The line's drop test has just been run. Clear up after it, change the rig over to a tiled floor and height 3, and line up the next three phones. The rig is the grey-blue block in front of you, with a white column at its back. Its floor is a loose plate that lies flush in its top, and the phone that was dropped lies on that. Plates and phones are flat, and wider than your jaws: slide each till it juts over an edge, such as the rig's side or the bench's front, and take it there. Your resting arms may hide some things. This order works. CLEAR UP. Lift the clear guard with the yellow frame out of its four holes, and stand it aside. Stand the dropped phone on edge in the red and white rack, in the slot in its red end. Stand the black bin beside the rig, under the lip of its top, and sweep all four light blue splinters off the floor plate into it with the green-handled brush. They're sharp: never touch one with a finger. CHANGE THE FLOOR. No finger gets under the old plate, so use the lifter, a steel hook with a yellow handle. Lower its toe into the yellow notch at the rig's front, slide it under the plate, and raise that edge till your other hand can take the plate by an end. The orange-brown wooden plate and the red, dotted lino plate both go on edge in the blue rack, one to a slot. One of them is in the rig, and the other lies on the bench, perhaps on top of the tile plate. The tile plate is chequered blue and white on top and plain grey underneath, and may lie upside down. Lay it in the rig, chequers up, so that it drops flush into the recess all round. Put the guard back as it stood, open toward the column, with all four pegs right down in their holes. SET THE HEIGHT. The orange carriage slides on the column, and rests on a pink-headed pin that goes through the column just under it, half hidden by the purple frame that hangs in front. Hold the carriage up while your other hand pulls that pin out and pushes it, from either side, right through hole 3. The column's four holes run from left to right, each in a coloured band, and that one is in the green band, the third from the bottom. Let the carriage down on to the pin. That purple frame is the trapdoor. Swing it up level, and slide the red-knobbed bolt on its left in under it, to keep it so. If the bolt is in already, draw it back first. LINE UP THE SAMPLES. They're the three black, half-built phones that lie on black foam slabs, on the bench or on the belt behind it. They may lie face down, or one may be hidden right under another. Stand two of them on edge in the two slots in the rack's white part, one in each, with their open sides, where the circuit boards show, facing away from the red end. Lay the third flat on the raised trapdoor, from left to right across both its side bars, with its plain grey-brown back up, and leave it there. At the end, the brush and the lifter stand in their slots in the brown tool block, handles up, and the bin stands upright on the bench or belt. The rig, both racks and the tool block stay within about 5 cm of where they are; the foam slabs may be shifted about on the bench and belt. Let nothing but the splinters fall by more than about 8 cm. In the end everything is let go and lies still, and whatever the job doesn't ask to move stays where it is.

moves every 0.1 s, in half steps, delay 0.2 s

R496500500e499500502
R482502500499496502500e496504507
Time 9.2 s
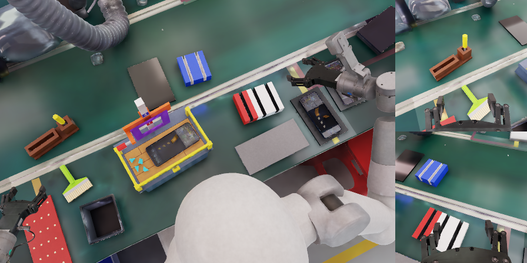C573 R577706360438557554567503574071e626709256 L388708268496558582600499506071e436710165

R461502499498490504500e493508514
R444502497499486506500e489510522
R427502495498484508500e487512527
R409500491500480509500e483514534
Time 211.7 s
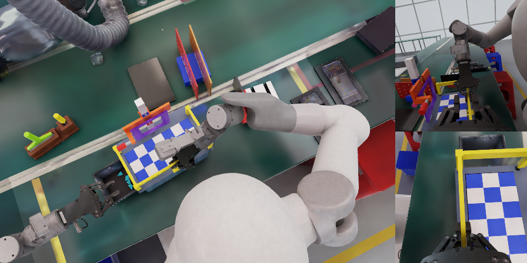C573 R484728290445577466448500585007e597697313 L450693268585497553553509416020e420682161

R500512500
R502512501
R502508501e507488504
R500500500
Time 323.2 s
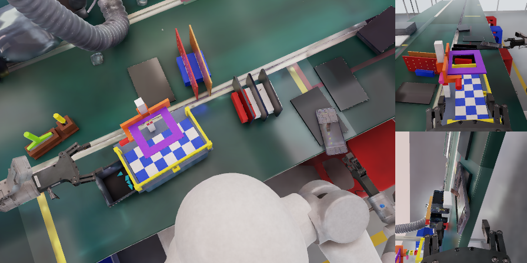C573 R630756303458509590521598500061e611696206 L437689287582525551553499415067e406665178

R489506495501510521500e484510497
R492504498500504509500e493504496
R496502500
hold
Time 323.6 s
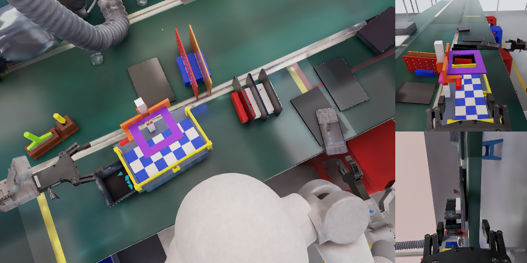C573 R627757301465500594500600500061e606700204 L437689287582525551553499415067e406665178

hold
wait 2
R492502521e500506504
R478502554500496500500e500518513
R471498564e498522517
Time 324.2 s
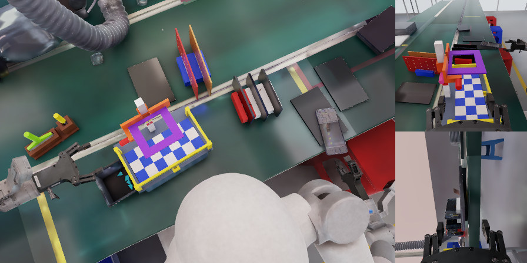C573 R627758302466500594499600500061e606700205 L437689287582525551553499415067e406665178

R483494539e498512508
R495496511
hold
hold
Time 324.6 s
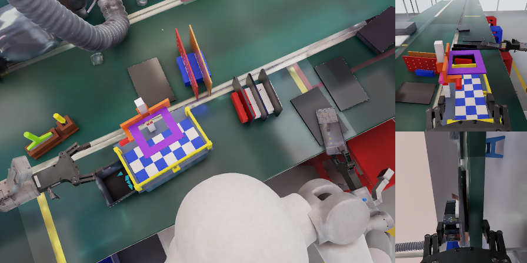C573 R623758310464500593499600500061e606703207 L437689287582525551553499415067e406665178

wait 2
R503500499500500500460
R503500499500500500460
R501500498498500499460
R500500500500500500469
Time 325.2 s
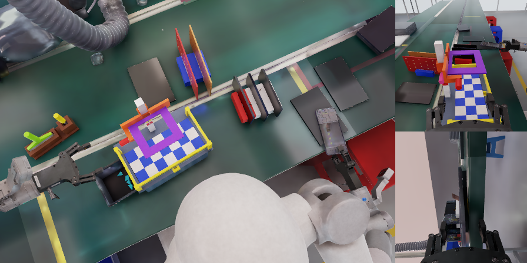C573 R623758310464499593499600500041e606703207 L437689287582525551553499415067e406665178

R501498498500500500481
R501502498500500500494
R500500500500500500494
R500500500500500500493
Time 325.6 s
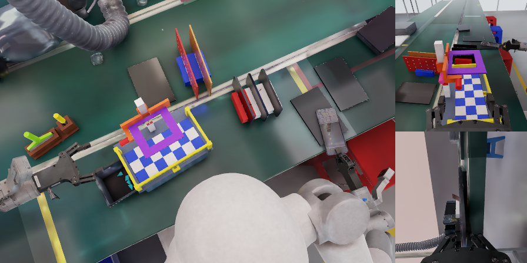C573 R623758310464500593500600500007e606702207 L437689287582525551553499415067e406665178

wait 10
R500478500
R500456500
R482450500511496487493
R462460501520492477493
R453464501526492475493e504486493
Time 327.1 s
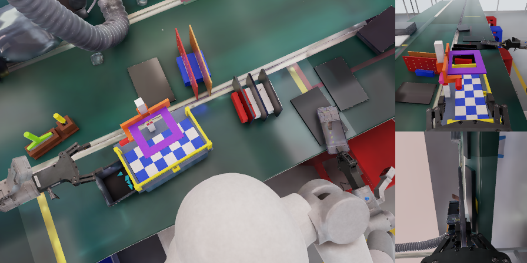C573 R622753311463499593501600501007e606701205 L437689287582525551553499415067e406665178

R453466501526492475493e510482494
R451468501522490473493
R452466503523490476493
R453464501526490475493
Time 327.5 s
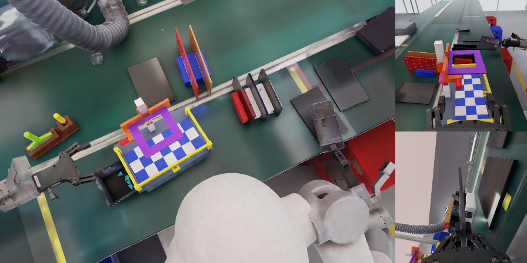C573 R613746311457492590520596518007e605698203 L437689287582525551553499415067e406665178

R452466503524492474493e512484497
R451464505526492475493e518480500
R449468500524488474493
R451468501524490474493
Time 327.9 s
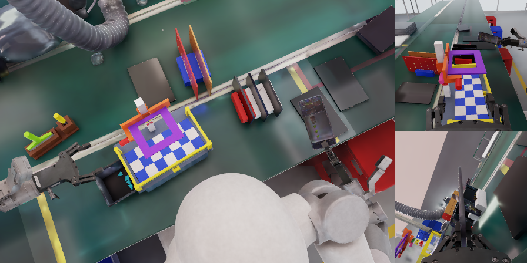C573 R604739312450485585536586536007e605697202 L437689287582525551553499415067e406665178

R452466503524492474493
R453464501524492474493e523478502
R453464501526490475493e532472507
R449468500524488474493
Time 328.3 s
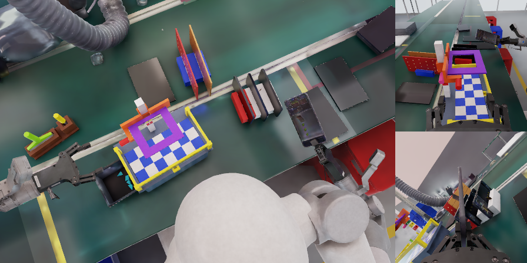C573 R594733313441482579549570552007e606696202 L437689287582525551553499415067e406665178

R450468502524490474493
R453466501524490474493e520480505
R454466502524492474493e526476506
R449468500522490473493
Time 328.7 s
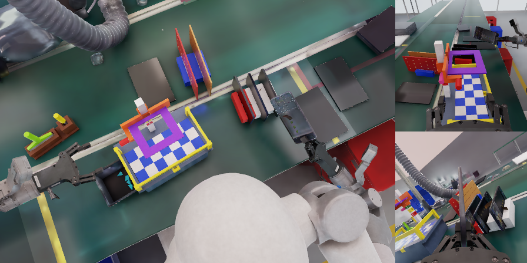C573 R584726313432481571556549567007e610692203 L437689287582525551553499415067e406665178

R449466500524490474493
R453464501526490475493
R454466502524490474493e515488505
R452466503525490472493e517486506
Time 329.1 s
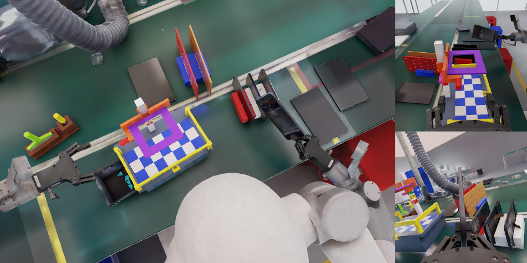C573 R574720313425484564559525577007e613689203 L437689287582525551553499415067e406665178

R451466501525490472493
R453464501526490475493
R453464501526490475493
R452464503526490475493
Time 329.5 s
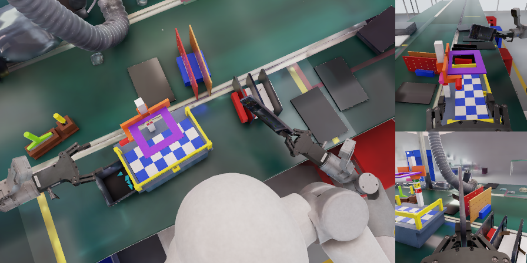C573 R564714314418490556556500583007e615688204 L437689287582525551553499415067e406665178

R452462503526492475493
R472476502516494486493
R490488502506498496493e494510499
Re492510498
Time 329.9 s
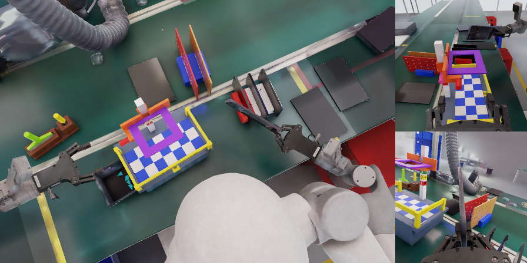C573 R555708314413496550549477584007e615688204 L437689287582525551553499415067e406665178

hold
hold
R497498501503498499493e501506503
R487496505508496502493e501518512
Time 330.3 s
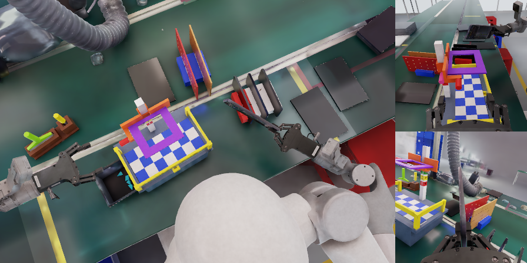C573 R555707315413496549549476584007e615690205 L437689287582525551553499415067e406665178

R473492509514492503493e500536522
R458488513522488506493e500552536
R446482516528486507493e501566549
R432478516534482508493e496574563
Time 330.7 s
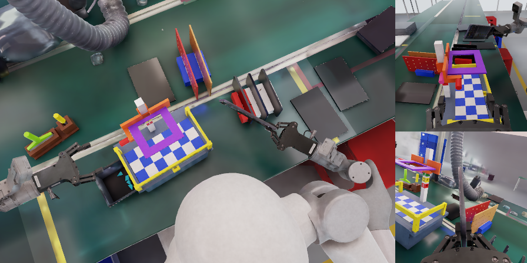C573 R551706316411492545546470584007e615694208 L437689287582525551553499415067e406665178

R423472516539478506493e493580579
R413468513544476506493e490582593
R409464509549474504493e487576605
R406462505552472503493e482570616
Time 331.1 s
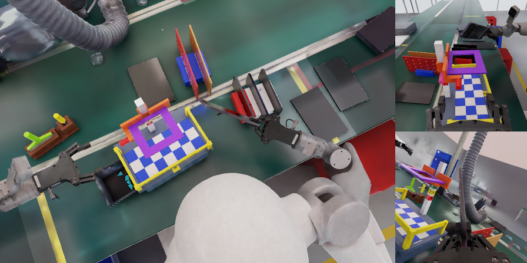C573 R537702318407480529536451579007e614708221 L437689287582525551553499415067e406665178

R407462504555472500493e478560623
R411464501557474497493e476546626
R417466497556474494493e474532625
R424470496554476493493e474518623
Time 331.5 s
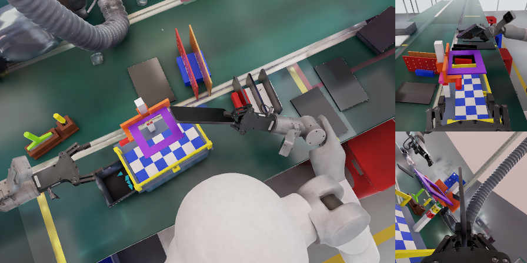C573 R518696319403474502522424561007e610721243 L437689287582525551553499415067e406665178

R432476498554478493493e474506617
R442482501551480491493e476496608
R451486505545484491493e480488597
R461490508540488491493e483484581
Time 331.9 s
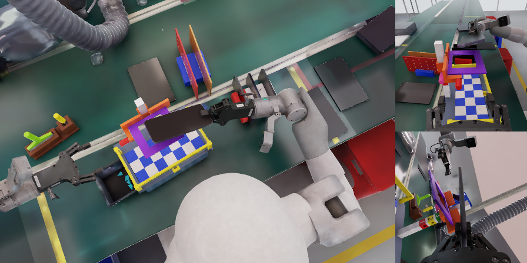C573 R504692318404484478509405530007e606724266 L437689287582525551553499415067e406665178

R471492508533490492493e486484565
R481494506525494494493e491486547
R488496505515496496493e496490527
R496498503e497496512
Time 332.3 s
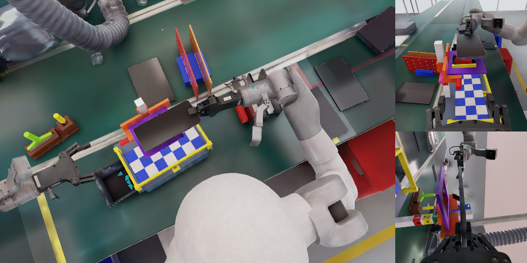C573 R496691319405498467501400504007e603722281 L437689287582525551553499415067e406665178

hold
hold
hold
hold
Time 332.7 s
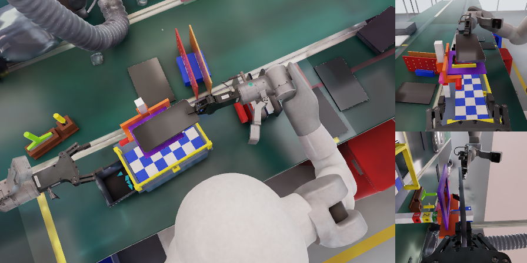C573 R496690319406501466499400500007e601721284 L437689287582525551553499415067e406665178

R490514497e488512488
R474544490501504503493e466532465
R469552485e463536457
R486528489e480520472
R497506496
hold
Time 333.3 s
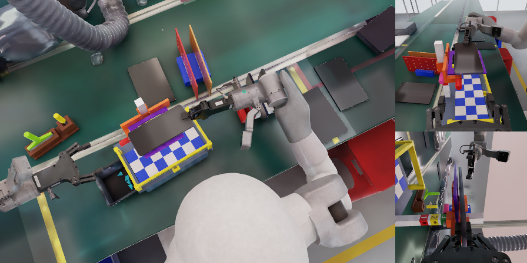C573 R491697317405500468500400499007e597725279 L437689287582525551553499415067e406665178

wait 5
R500500500500500500517
R500500500500500500517
R500500500500500500515
hold
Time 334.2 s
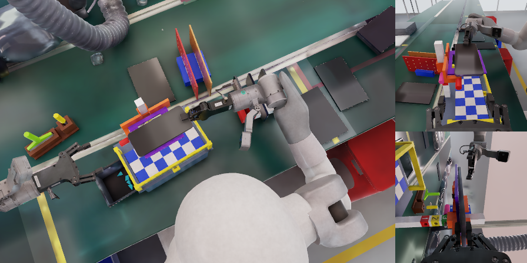C573 R491698317405500468501400499015e596726279 L437689287582525551553499415067e406665178

hold
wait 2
R512502503
R523502507
R528504511
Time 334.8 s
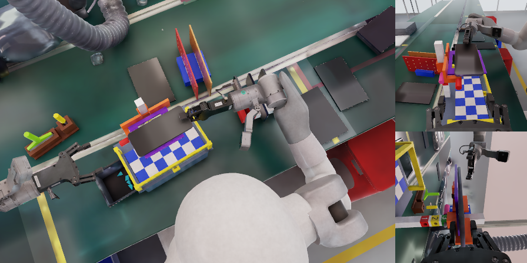C573 R492697317405499467501400500024e597726279 L437689287582525551553499415067e406665178

R528504511
R526502510
R517502506
R540476515
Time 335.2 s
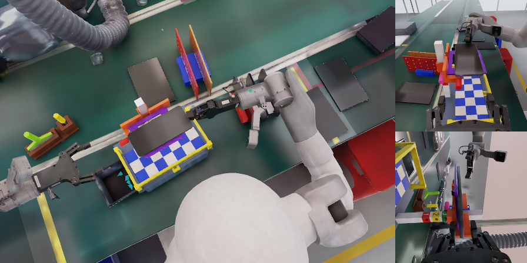C573 R497697319405499467501400499024e601723279 L437689287582525551553499415067e406665178

R568446524
R550466520
R516494508
hold
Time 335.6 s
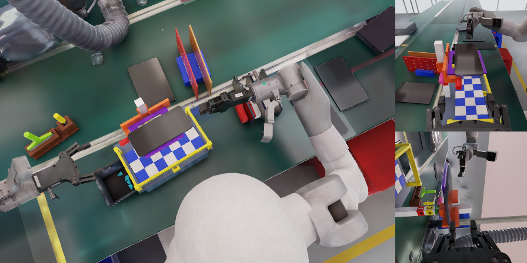C573 R506691322405498467502400500024e609718282 L437689287582525551553499415067e406665178

hold
hold
hold
hold
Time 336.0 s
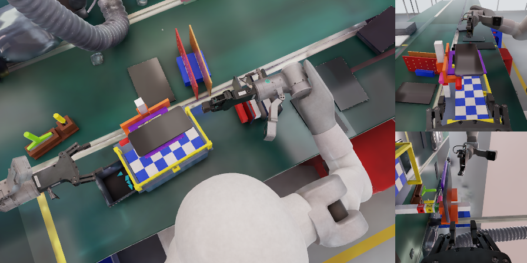C573 R507690322405499468501400499024e611717282 L437689287582525551553499415067e406665178

hold
hold
hold
hold
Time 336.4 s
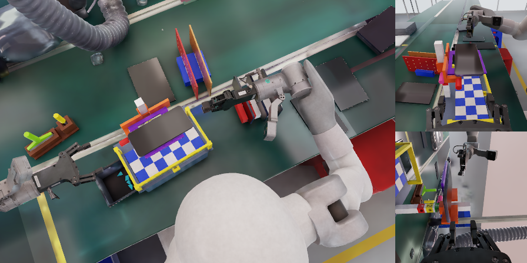C573 R507691322405499468501400499024e611716282 L437689287582525551553499415067e406665178

hold
hold
hold
hold
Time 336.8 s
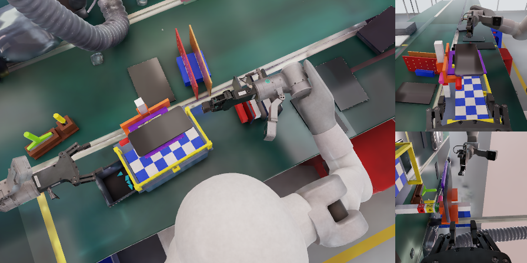C573 R507691322405499468501400499024e611716282 L437689287582525551553499415067e406665178

done
